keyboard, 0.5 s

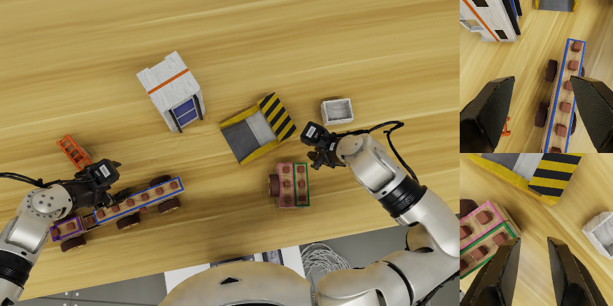R 174 781 165, -28 93 23, 53 -5 85, 24. L -203 733 99, 51 77 38, 58 1 -81, 51. Camera 894, 0 98 20, 100 0 0

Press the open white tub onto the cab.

R> d30 f11 w40 i2 e19 j3 z2
